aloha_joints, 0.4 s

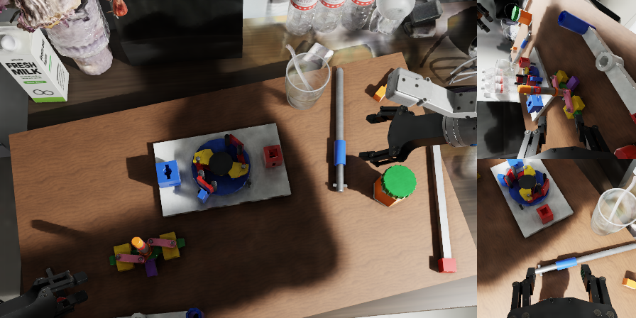R joints 70 83 -87 -100 51 20 45, 420 -267 237, 31 59 -74, 88 -47 0, 61. L joints -3 90 47 -96 29 -54 14, 295 256 176, 22 -87 -45, -51 29 -81, 39. Camera 169 19 1042, 31 -7 -95, -23 -97 0
[-0.059, 1.562, 0.826, -1.683, 0.512, -0.938, 0.238, 0.54, 1.222, 1.440, -1.515, -1.751, 0.897, 0.354, 0.778, 0.85]

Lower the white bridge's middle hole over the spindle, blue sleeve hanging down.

[-0.123, 1.406, 0.758, -1.615, 1.263, -0.991, 0.683, 0.55, 1.222, 1.441, -1.514, -1.752, 0.897, 0.354, 0.778, 0.86]
